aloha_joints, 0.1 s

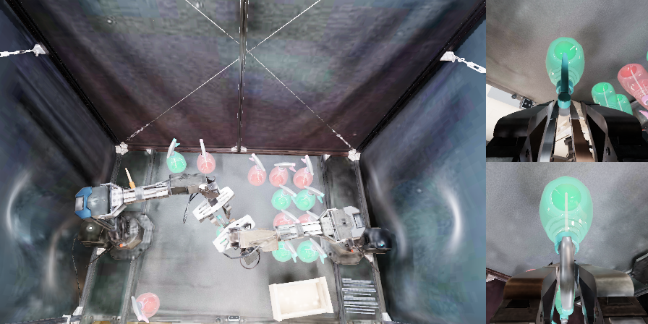R joints 10 19 -23 -21 81 -118, -5 40 224, 32 26 -91, -62 78 0, 10. L joints 14 1 0 -21 78 -114, 19 55 241, -29 -26 -92, 64 -77 1, 32. Camera -229 8 1245, 44 -2 -90, 2 -100 3
[0.246, 0.015, -0.003, -0.364, 1.365, -1.992, 0.52, 0.176, 0.338, -0.400, -0.368, 1.415, -2.053, 0.16]

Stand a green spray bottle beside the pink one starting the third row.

[0.248, 0.012, -0.008, -0.362, 1.376, -1.994, 0.84, 0.168, 0.339, -0.395, -0.366, 1.414, -2.054, 0.00]
